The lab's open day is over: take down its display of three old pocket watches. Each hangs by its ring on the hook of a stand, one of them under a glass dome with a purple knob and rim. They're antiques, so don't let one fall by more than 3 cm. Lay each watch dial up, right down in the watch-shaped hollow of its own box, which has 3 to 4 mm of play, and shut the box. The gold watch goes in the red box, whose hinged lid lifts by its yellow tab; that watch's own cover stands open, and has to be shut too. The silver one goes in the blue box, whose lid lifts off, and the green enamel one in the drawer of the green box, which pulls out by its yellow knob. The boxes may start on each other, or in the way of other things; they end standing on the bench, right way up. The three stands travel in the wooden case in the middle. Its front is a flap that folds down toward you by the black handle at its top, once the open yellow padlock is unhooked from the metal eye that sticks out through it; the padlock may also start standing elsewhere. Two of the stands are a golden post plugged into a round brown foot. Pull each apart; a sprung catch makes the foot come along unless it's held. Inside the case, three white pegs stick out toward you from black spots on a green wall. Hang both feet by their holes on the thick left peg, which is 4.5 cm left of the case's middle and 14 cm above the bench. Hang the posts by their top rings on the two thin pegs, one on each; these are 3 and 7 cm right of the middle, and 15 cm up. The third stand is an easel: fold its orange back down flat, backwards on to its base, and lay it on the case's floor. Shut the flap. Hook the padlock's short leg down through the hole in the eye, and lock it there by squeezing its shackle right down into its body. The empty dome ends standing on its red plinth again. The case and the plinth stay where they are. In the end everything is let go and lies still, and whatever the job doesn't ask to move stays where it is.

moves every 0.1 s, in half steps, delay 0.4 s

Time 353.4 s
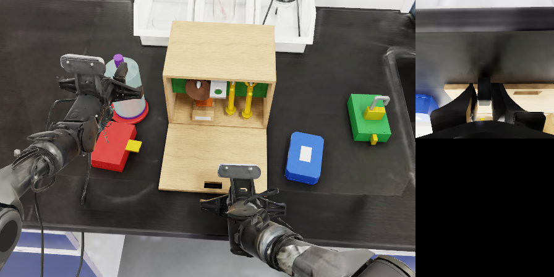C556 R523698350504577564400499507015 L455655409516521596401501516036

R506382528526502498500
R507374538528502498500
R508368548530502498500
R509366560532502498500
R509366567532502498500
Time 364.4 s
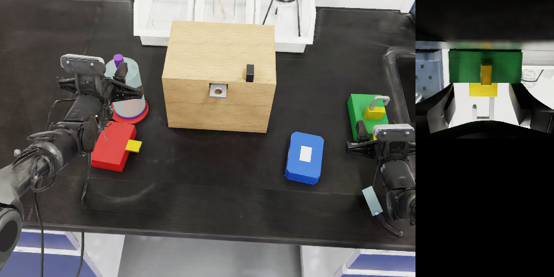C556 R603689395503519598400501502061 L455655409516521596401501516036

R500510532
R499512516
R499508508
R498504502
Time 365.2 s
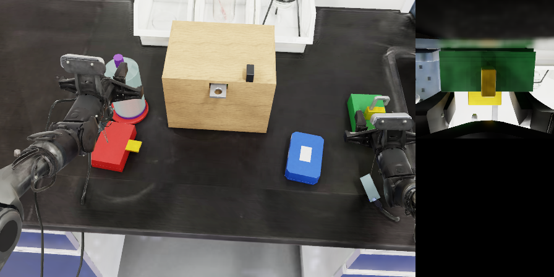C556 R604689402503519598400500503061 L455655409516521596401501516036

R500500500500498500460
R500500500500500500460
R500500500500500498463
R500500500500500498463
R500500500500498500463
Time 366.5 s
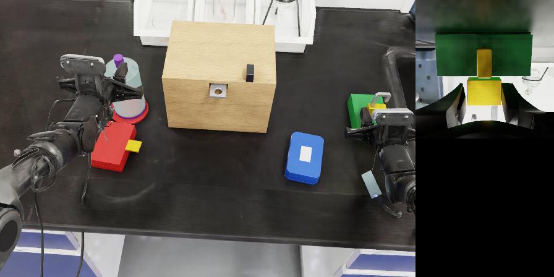C556 R600685402502520598400499503039 L455655409516521596401501516036

R426464478510502503490
R442468482510500503490
R438468479510500501490
R434470471510502501490
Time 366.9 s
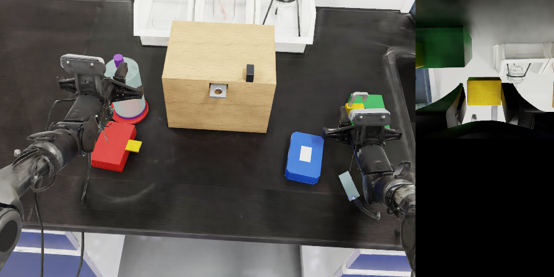C556 R587684400500519598400497501039 L455655409516521596401501516036

R429470465508504499490
R448472474508504499490
R442472472508502497490
R437472469508504495490
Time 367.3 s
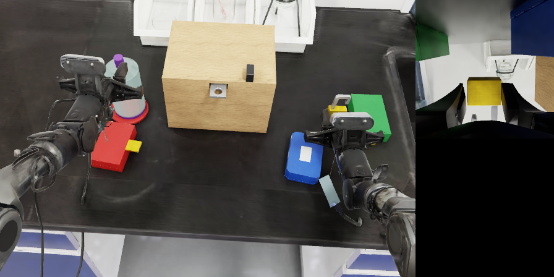C556 R577682397499518598400495500039 L455655409516521596401501516036

R429472461508504495490
R446474470508504495490
R442472474508504493490
R438468475508506493490
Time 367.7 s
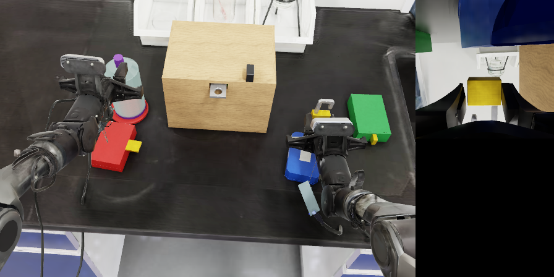C556 R566680392501517599400495502039 L455655409516521596401501516036

R428466471507506491490
R444472478507504491490
R440472483505504492490
R435468487505504492490
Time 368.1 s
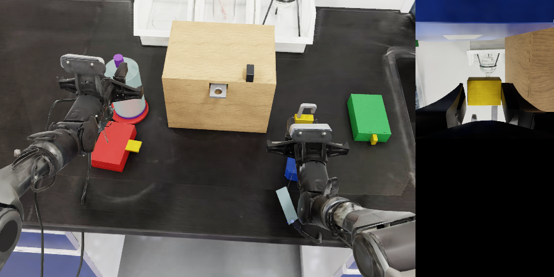C556 R556678388504516599400497505039 L455655409516521596401501516036

R423462488506504494490
R439466491506502494490
R433466493506500496490
R427466494504498496490
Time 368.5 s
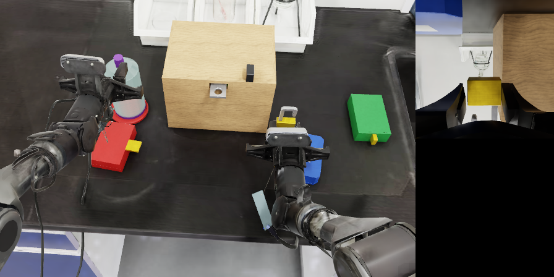C556 R545676385507515599400500508039 L455655409516521596401501516036

R417466494
R435478495502498494490
R429486491498494494490
R421494486496492494490
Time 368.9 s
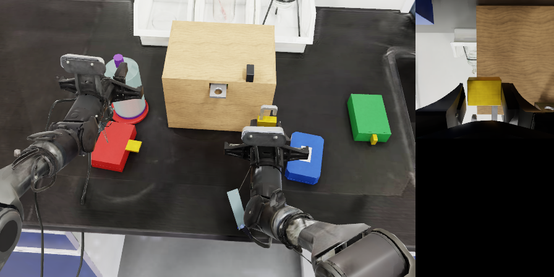C556 R534671384509514599400500509039 L455655409516521596401501516036

R415494485494492494490
R429496487496490494490
R431498493496488494490
R436500499496488494490
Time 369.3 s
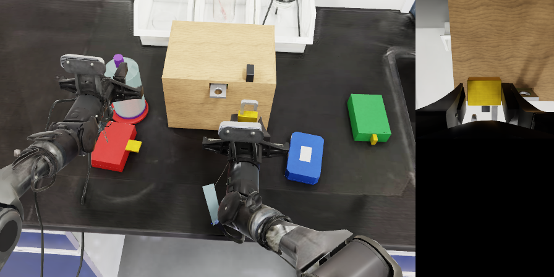C556 R524667382510514599401498510039 L455655409516521596401501516036

R440500503496488494490
R444500502495488492490
R454502502497488492490
R467502509499490492490
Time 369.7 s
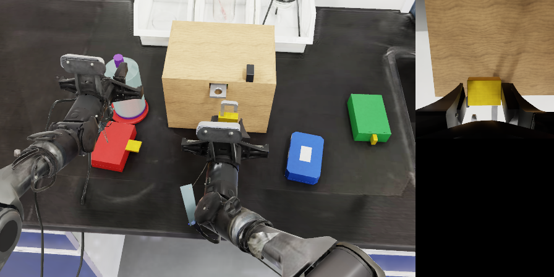C556 R514666381508516598400497509039 L455655409516521596401501516036

R477502514499490492490
R479500518501488492490
R482500521501488492490
R486498523501490492490
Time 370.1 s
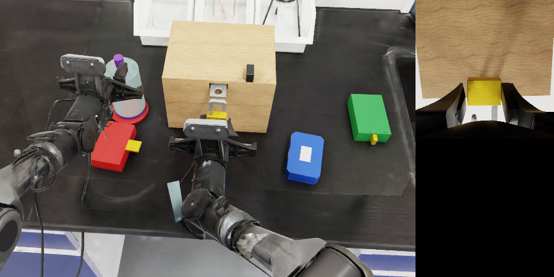C556 R509666381508518598400496509039 L455655409516521596401501516036

R488498523501490490490
R487496517501490490490
R487496511501490490490
R485496507501490492490
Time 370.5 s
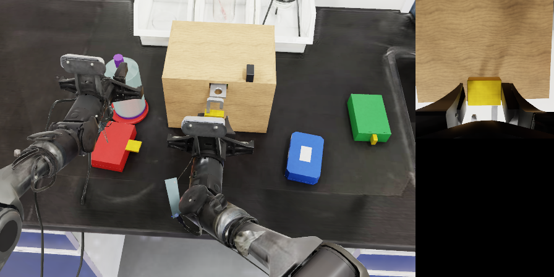C556 R508667383508519598400496508039 L455655409516521596401501516036

R484496505501490492490
R484496505501490492490
R484496505501488492490
R486496505502490494490
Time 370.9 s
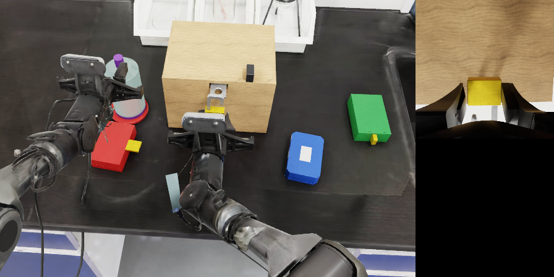C556 R508667385508519598400497509039 L455655409516521596401501516036

R490494503502492494490
R496496502
hold
hold
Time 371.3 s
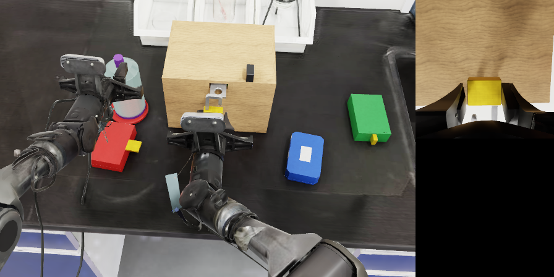C556 R507667385506519598400498506039 L455655409516521596401501516036

hold
hold
hold
R502502506
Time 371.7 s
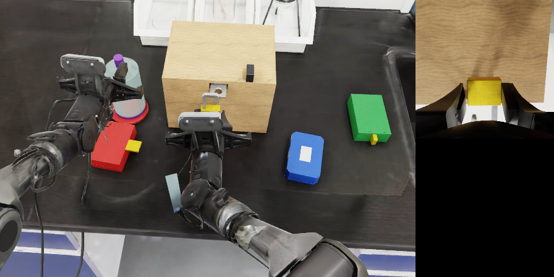C556 R506667386503519598400500503039 L455655409516521596401501516036

R501504516
R501504514
R501504510
R498502504
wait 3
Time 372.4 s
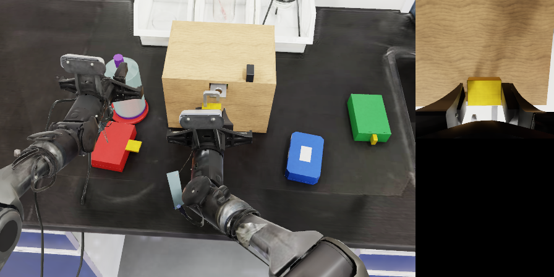C556 R507667387504519598400500504039 L455655409516521596401501516036

hold
hold
R501500508
R501500514
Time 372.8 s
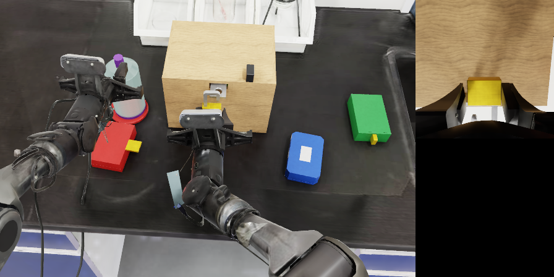C556 R507667388503519598400500503039 L455655409516521596401501516036

R502500520
R506500524
R506502524
R506502524
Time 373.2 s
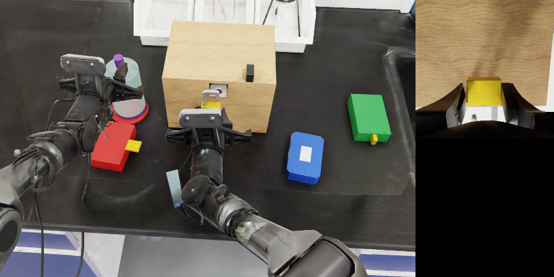C556 R506667388503518598400500503039 L455655409516521596401501516036

R506500524
R504498522
R503498514
R503498508
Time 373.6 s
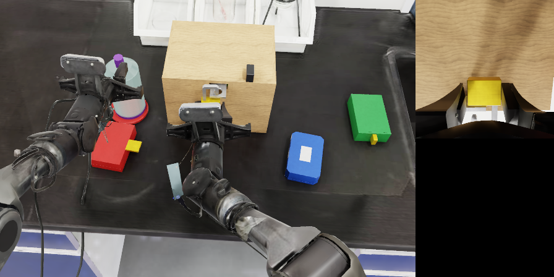C556 R507667393503518598400501503039 L455655409516521596401501516036

hold
hold
hold
hold
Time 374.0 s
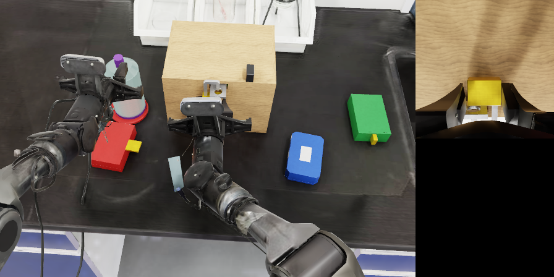C556 R507668395503518598400501503039 L455655409516521596401501516036

hold
hold
R500502500
R500506500
R500512500
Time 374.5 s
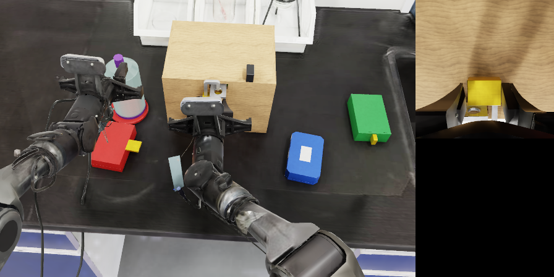C556 R507668395503519598400500503039 L455655409516521596401501516036

R500516500
R500520500
R500522500
R500518500
R500518498
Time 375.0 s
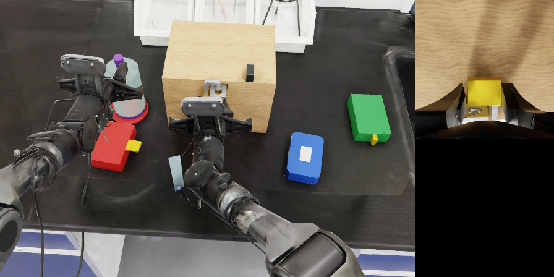C556 R507668396503519598400500503039 L455655409516521596401501516036

R502520498
R502516498
R502512498
R504508498
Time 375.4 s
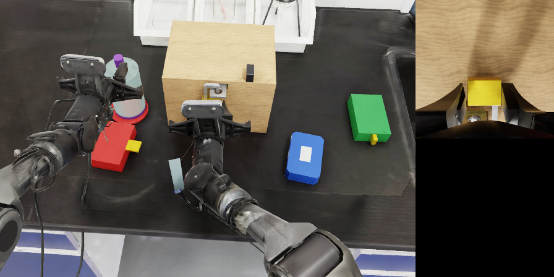C556 R507671396503520598400499503039 L455655409516521596401501516036

R504506498
R504506498
R504506498
R504506498
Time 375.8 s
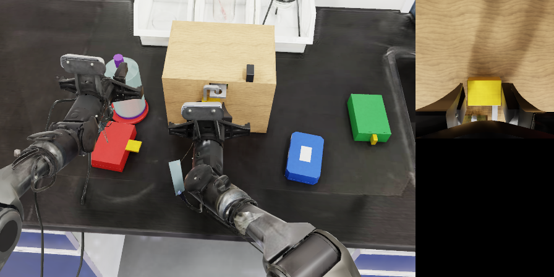C556 R507672396502520598400499503039 L455655409516521596401501516036

R504504498
hold
hold
hold
hold
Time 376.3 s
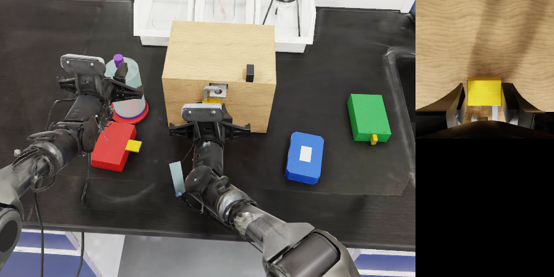C556 R507673396503519598400500503039 L455655409516521596401501516036

hold
R498500500500500500519
R498500500500500500519
R498500500500500500516
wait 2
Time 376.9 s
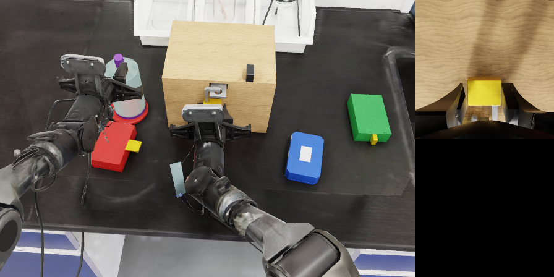C556 R507673396503519598400500503040 L455655409516521596401501516036

hold
hold
R496498478500500502500
R497498460498500504500
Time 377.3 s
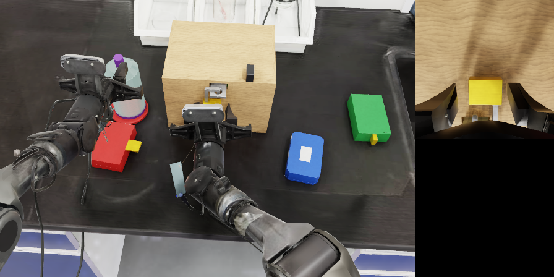C556 R507673396504519598400500504056 L455655409516521596401501516036

R498498452
R497490464
R500486472506504520500
R504486476507508534500
R509488483510510545507
R509490489510510547507
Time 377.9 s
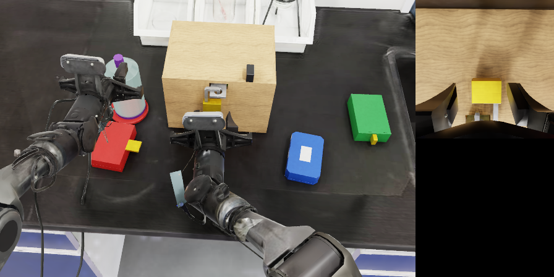C556 R507674389503520598400499503056 L455655409516521596401501516036

R508490493510508549507
R508490495510508549500
R506490496510508549505
R506490496510508549500
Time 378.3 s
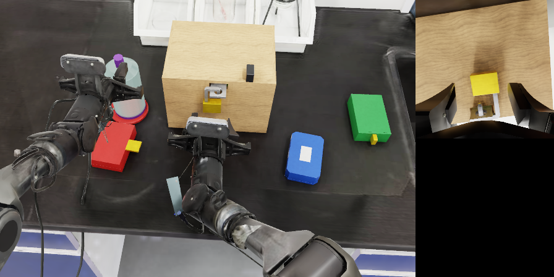C556 R507673387504518598403478508062 L455655409516521596401501516036

R506492494510506547505
R506492494510506547500
R506492494512504547505
R506490494512504547500
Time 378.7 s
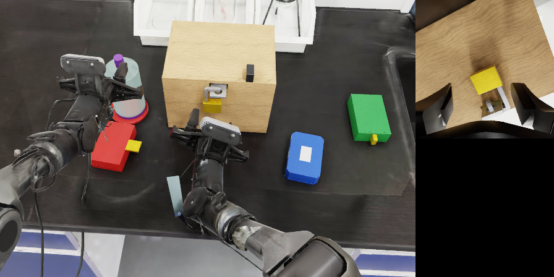C556 R507672387505515599412454511067 L455655409516521596401501516036

R506490494512504547506
R506492494510504547500
R504492494510504547505
R504492494512502547500
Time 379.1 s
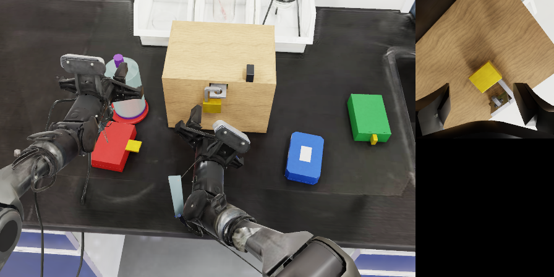C556 R507671386505512599428431512073 L455655409516521596401501516036

R504492494512502547505
R504492494512502547500
R504494494510502547505
R503496492510500545500
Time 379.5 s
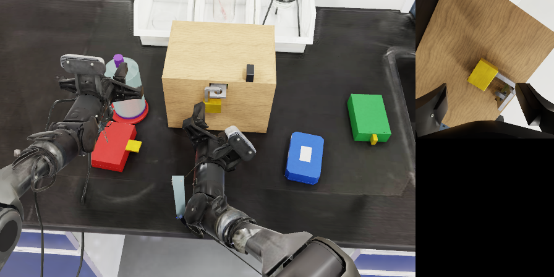C556 R507670386505509599451414510079 L455655409516521596401501516036

R503500492510500545505
R503500492510498545500
R504500494508500529500
R506502496505500514500
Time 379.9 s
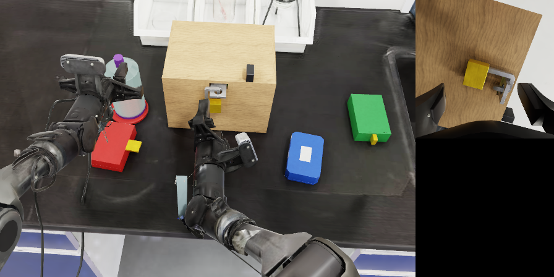C556 R506668385504505600481402505085 L455655409516521596401501516036

R506504498
R506506498
R508506497502502494500
R508506497502504494500
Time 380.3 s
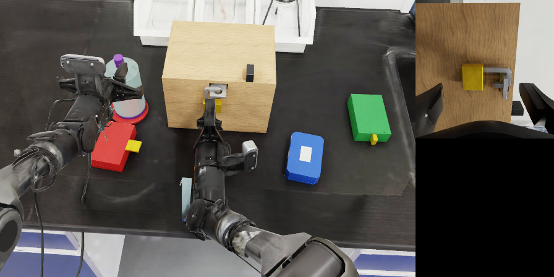C556 R506667385503502600502400502088 L455655409516521596401501516036

R506506498
R504504498
R502506498
R502506500
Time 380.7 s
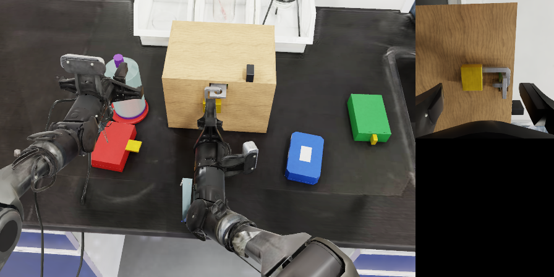C556 R506667384503501600502400501088 L455655409516521596401501516036

R502506500
hold
hold
hold
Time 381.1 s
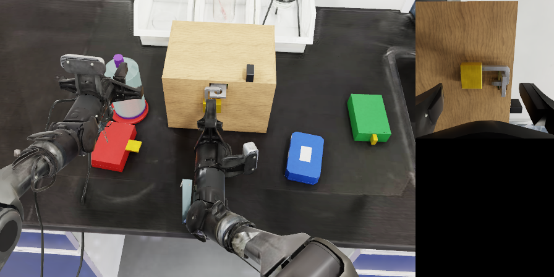C556 R507667384504500600500400500088 L455655409516521596401501516036

hold
R501498508
R501496518
R502494526
R502490532
R504492524
R503494516
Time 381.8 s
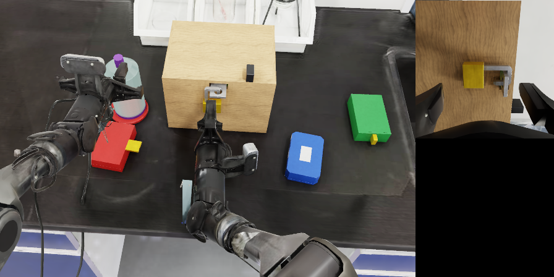C556 R507668384505501600499400501088 L455655409516521596401501516036

R501496510
R499494508
R501494508
R500494506
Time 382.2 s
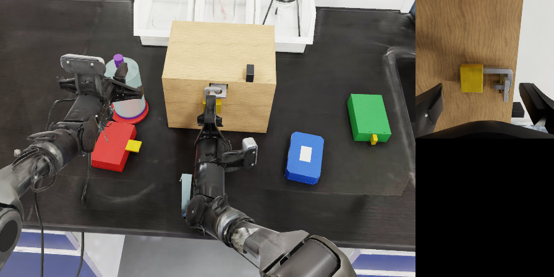C556 R507668387505500600499400500088 L455655409516521596401501516036

R502496504
R500496502
R501496512
R500496522
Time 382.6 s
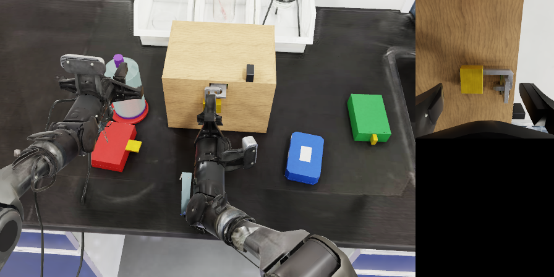C556 R507668388505501600500400501088 L455655409516521596401501516036

R502498530
R502502532
R502504530
R500502526
